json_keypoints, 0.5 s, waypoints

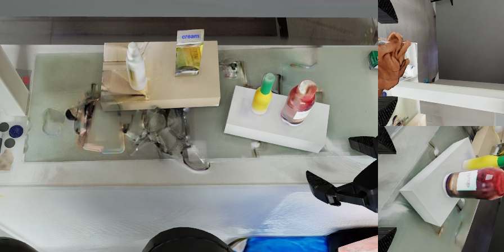R 304 -507 14, 60 43 -67, 59 -81 0, 105. L 260 222 164, 95 -15 -27, -15 -99 1, 105. Camera 5 -214 857, 40 -4 -92, -2 -100 3
{"right": {"points": [231.7, -559.2, 94.9, 267.1, -456.5, 14.1, 340.8, -557.6, 14.7]}, "left": {"points": [145.9, 239.2, 196.1, 250.7, 159.8, 164.3, 269.4, 283.6, 162.9]}}

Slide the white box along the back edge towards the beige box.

{"right": {"points": [197.4, -488.6, 92.0, 269.7, -405.1, 13.8, 301.3, -526.2, 13.9]}}
